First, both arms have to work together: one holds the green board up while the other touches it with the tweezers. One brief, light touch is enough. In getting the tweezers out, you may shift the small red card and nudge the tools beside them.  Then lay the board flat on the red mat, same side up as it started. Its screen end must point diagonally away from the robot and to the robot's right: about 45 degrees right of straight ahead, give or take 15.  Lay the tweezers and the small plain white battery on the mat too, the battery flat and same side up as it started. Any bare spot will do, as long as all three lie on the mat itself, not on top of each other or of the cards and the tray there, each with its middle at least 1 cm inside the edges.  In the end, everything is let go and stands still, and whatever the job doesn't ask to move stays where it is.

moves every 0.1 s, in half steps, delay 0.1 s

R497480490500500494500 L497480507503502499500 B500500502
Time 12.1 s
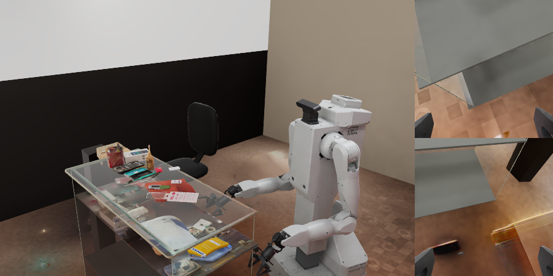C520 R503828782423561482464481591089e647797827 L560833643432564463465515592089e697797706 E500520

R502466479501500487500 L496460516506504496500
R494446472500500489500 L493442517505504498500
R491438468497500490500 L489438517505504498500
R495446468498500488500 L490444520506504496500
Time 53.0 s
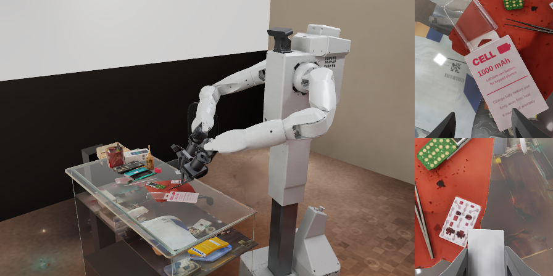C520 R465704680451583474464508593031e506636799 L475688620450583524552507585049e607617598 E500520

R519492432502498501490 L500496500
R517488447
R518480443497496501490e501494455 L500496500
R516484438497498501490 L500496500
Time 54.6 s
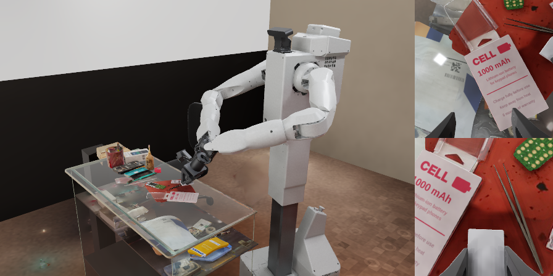C520 R473707653451583472461508592031e509638773 L475688620450583524552507585049e607617598 E500520

R505512493e510514497 L500496500
R506508496 L500496500
R503500497 L500496500
R499494497 L500496500
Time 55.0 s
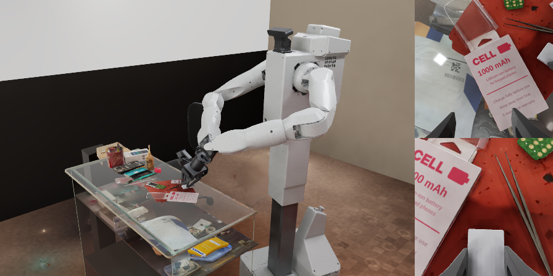C520 R474710652452583473461507592031e511641772 L475688620450583524552507585049e607617598 E500520

R499492497 L500496500
R499490497 L500496500
R499492497 L500496500
R498494499 L500496500
R498494499 L500496500
R498494499 L500496500
R500494500 L500496500
R500496500 L500496500
R500496500 L500496500
R500496500 L500496500
R500496500 L500496500
R500496500 L500496500
R500496500 L500496500
R500496500 L500496500
R500496500 L500496500
R500496500 L500496500
R490506498501496498490 L500496500
R483516495499494497490 L500496500
R483514500 L500496500
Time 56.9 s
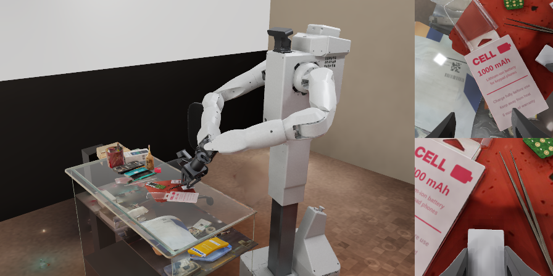C520 R474712651453584471459509591031e511641772 L475688620450583524552507585049e607617598 E500520

R492506503 L500494500
R502502501502500501517 L500496500
R504500500502500501517 L500496500
R504498500500500500512
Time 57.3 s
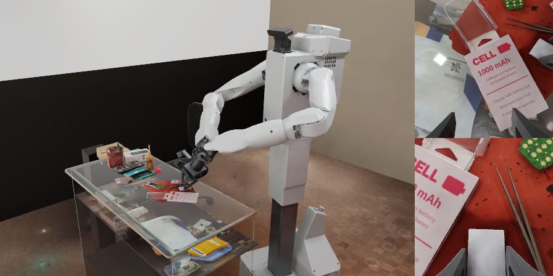C520 R471713652453583471459509591039e511641771 L475688620450583524552507585049e607617598 E500520

L500496500
L500496500
L500496500
L500496500
R500470500 L500496500
R500442500 L500496500
R496422516499494504500 L500496500
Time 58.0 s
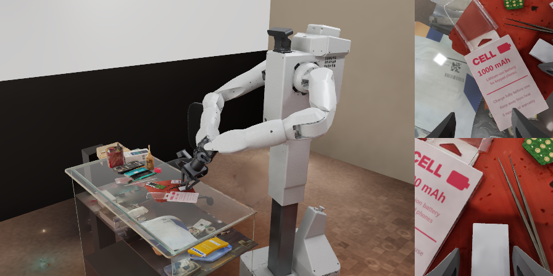C520 R473712652453584472459508591045e511640772 L475688620450583524552507585049e607617598 E500520

R484406528495490507500 L500496500
R478410554494488510500 L500496500
R479418569493486512500 L500496500
R480428572494486510500 L500496500
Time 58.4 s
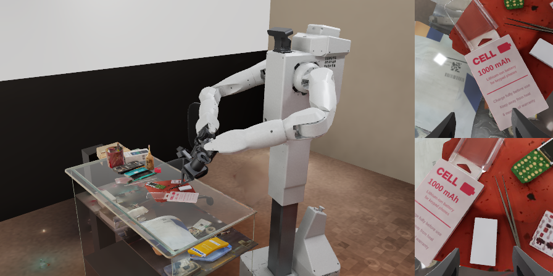C520 R474697655453581466452509587045e506635780 L475688620450583524551507585049e608617598 E500520

R485436565496486511500 L500496500
R490460537497492507500 L500496500
R495482513 L500496500
R501494498 L500496500
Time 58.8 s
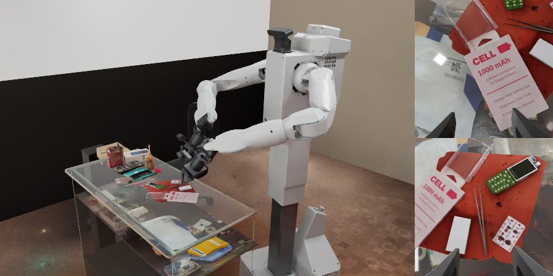C520 R470685667450576459444508583045e502628797 L475688620450583524551507585049e608617598 E500520

R501494498 L500496500
R501496498 L500496500
R501496498 L500496500
R501496498 L500496500
R501496498 L500496500
R500496500 L500496500
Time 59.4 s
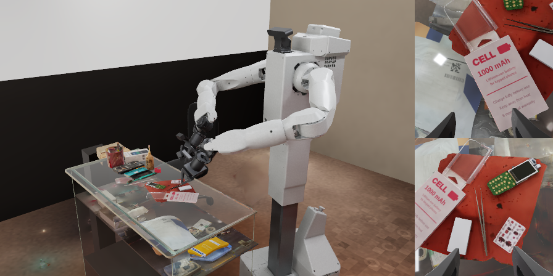C520 R470684667450576458444508582045e502628797 L475688620450583524552507585049e607617598 E500520

R500496500 L500496500
R500496500 L500496500
R500496500 L500496500
R500496500 L500496500
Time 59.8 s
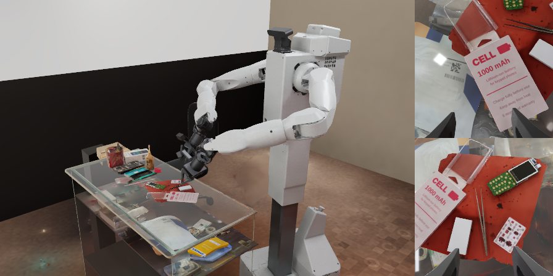C520 R470684667450576458444508582045e502628797 L475688620450583524552507585049e607617598 E500520

L500496500
R500496500 L500496500
R500496500 L500496500
R500496500 L500496500
